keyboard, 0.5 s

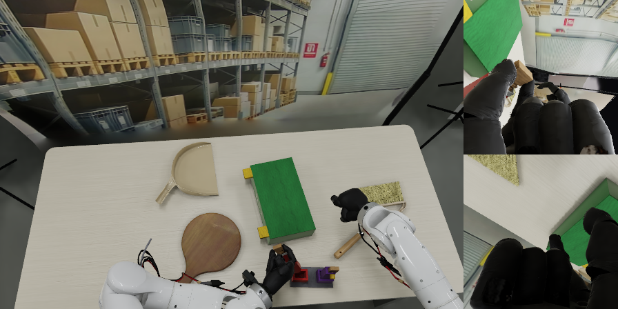R 352 1154 433, -31 95 -2, 13 2 -99, 41, tips 5 -109 207, 11 -163 200, -3 -123 128, 10 -123 116, 29 -121 107. L 135 1153 299, 4 60 80, 85 -43 29, 22, tips 1 129 219, -3 158 202, -14 122 126, 0 125 114, 14 123 106. Camera 1369, -1 87 49, 100 1 0

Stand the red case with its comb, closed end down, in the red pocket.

R> d3 r1 z3 L> d54 f1 s13 i5 e8 j18 x22
